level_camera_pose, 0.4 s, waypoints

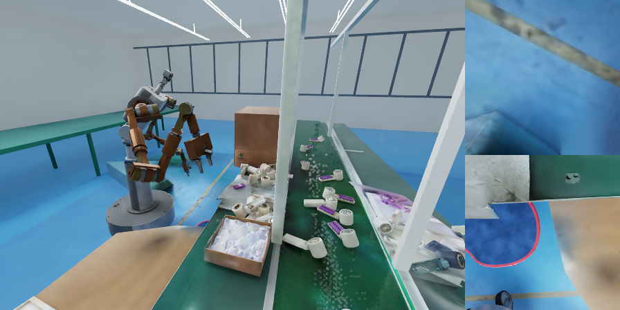R -127 382 884, 26 96 -9, -35 0 -94, 84. L -487 953 2016, 22 98 3, 17 0 -98, 84. Base. Head 0 31. Camera 614, 0 34 94, 100 0 0
R468596471526596491465500406084 L378738754522598503517500402084 B500500500 E500500

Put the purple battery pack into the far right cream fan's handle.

B520495518
